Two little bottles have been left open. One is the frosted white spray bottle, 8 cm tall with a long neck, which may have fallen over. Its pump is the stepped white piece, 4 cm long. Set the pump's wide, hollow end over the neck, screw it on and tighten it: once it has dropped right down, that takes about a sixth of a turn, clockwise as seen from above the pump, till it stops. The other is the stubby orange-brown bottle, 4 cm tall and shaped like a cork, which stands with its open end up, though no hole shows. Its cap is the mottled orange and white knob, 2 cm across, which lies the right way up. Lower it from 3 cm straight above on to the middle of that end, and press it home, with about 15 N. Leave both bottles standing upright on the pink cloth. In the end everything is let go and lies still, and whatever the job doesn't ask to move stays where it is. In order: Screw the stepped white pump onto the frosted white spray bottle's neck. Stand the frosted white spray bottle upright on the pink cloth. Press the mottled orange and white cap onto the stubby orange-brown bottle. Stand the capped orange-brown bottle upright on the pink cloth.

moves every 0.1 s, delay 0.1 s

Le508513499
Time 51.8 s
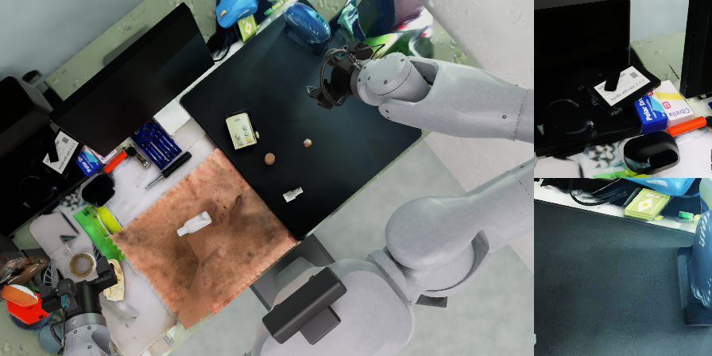C585 R526793327456583535560498580082e621707277 L405789234466555576591500541083e455732115

Le516525499
Le520531501
L499498501e520532503
L499498501e520532505
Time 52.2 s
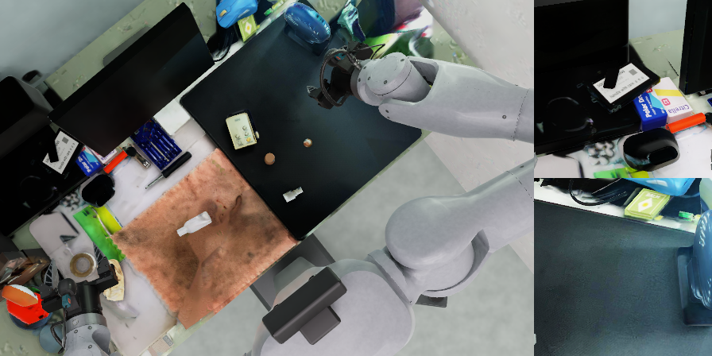C585 R526793327456583535560498580082e621707277 L405789234466555576592501540083e460741116

L499498501e520531507
L499499501e520531509
Le519529511
hold
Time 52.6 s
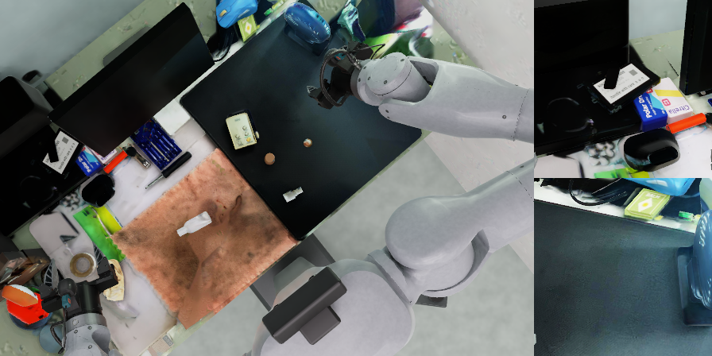C585 R526793327456583535560498580082e621707277 L405789234466555576592501540083e467751118

hold
hold
hold
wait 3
R499502495500497500460 L503502501498502500467
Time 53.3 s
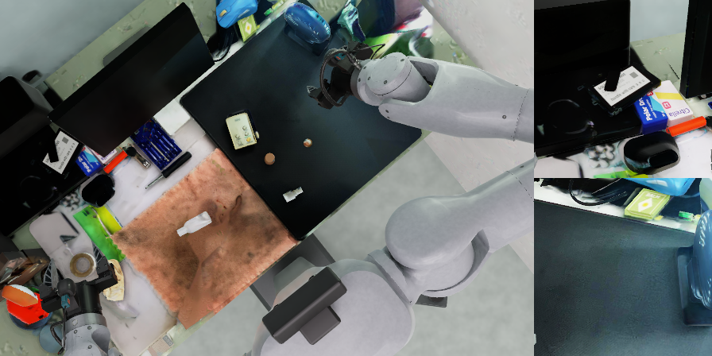C585 R526793327456583535560498580082e621707277 L405789234466555576591500541083e469754119

R499505491499495499460 L507504502496504501467
R498515473497485498474 L518512505489514503480
R496523458496476497493 L530519507482522504500
R497529448495472498500 L534523507481527504500
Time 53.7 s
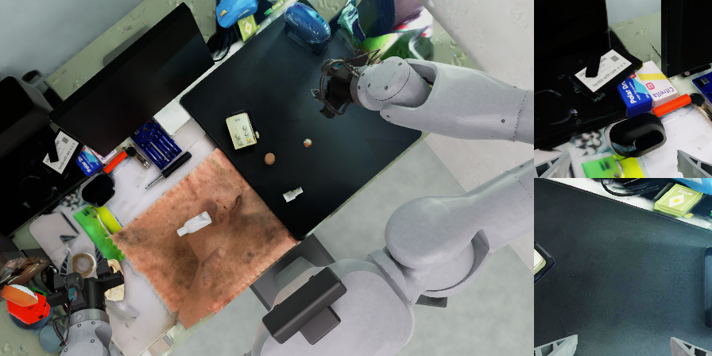C585 R525798317452585523542498591042e620707277 L412794236477565572597508524051e460748120

R495530445495469500500 L537524508482530503500
R496531443495469502500 L536526507484532502500
R496531444496469505500 L536525508486533502500
R496531443496470507500 L535526507489534501500
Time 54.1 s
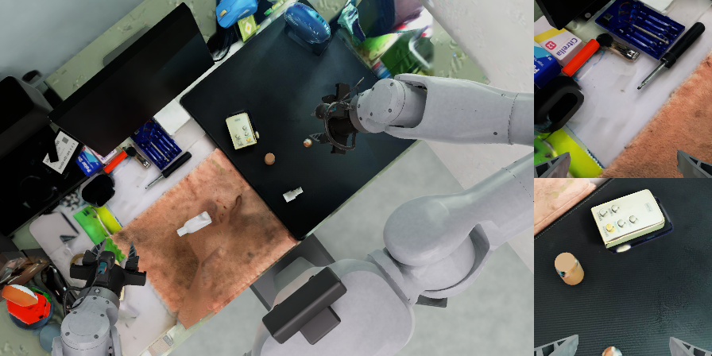C585 R522809295444583495495503600042e618710280 L428804239505580560597510477051e437729130

R496531443497471509500 L536525507491535499500
R495535446497472511500 L530527502492535499500
R496540448497475511500 L539531503493539497500e467458599
R497535465498484507500 L540536504497536495500
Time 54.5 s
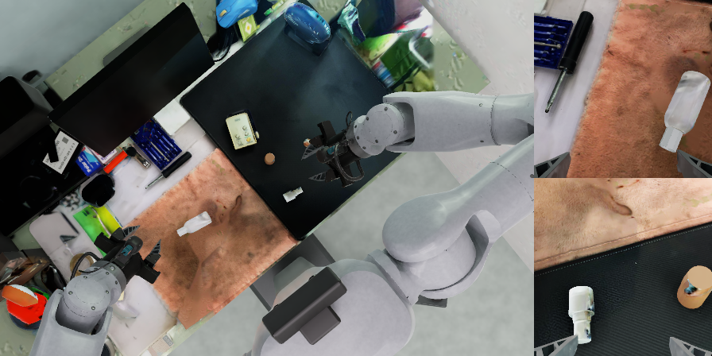C585 R520822274439573470456500590042e615719285 L442813243535583544574504433051e417706158

R498527478498492504500 L535538504500532493500
R498514491499497502500 L524534502500520495500
R500505496 L513528502500511497500
L507515501500505498500e501506522
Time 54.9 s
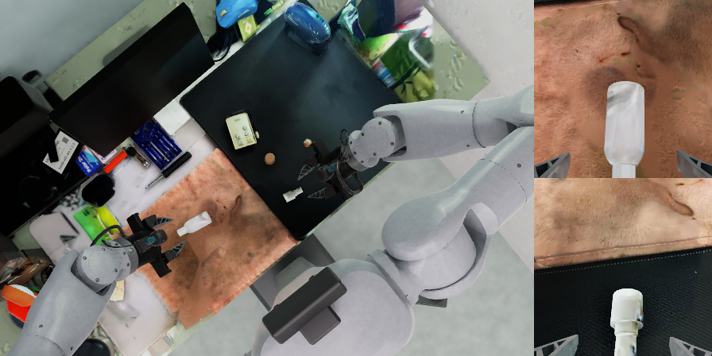C585 R520829268439571464449500586042e612726288 L452826244553579531550500413051e413708180

L503505501e501499512
hold
hold
L502499501
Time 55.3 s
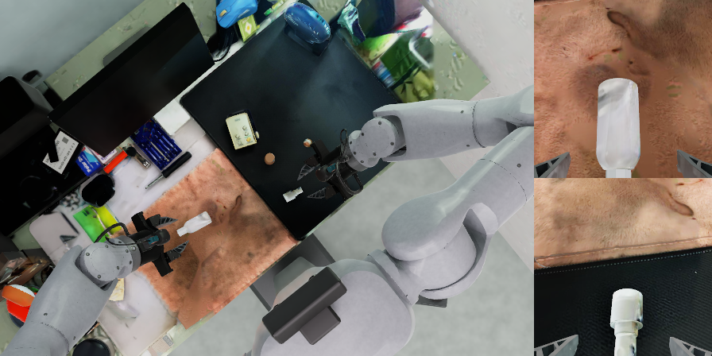C585 R520829268439571464449500586042e612727288 L453827244554579530549500413051e413710185

L502499501
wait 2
R498506499500501500500 L501506502
R496511499500503500500 L501512503
R491516494 L507518506
R487518491 L514522508e505510531
R483518489 L518523508e507510536
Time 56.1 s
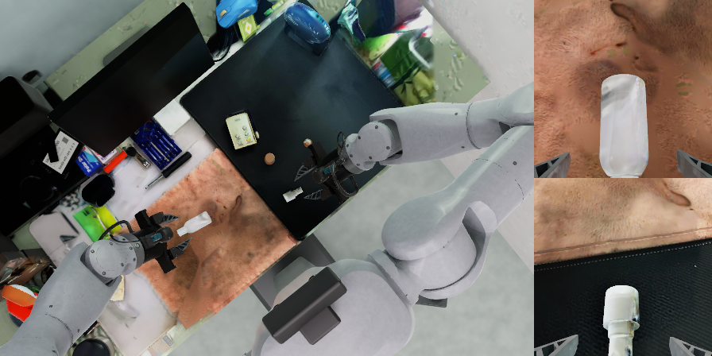C585 R517835267438571466452500588042e609732289 L455833247554578531550501413051e414713190

R482519489 L517525505
R488513491 L512517504
R493507494 L507509503e507502520
R498504498 L502504502e505497515
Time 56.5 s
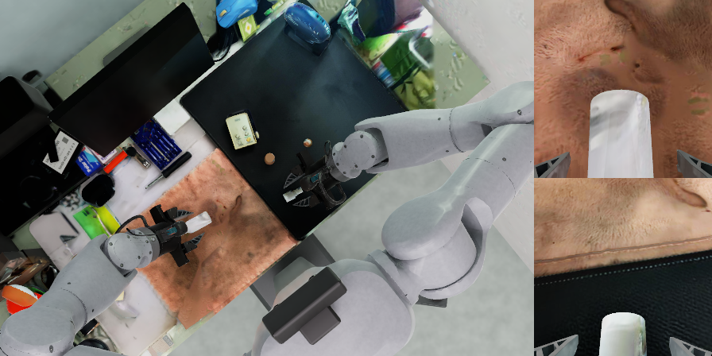C585 R512840264438571466452500588042e606738290 L460840249554578531550500413051e416717200

R499502499 L500502499
hold
hold
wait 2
R500500500500500500460 L500500500500499500460
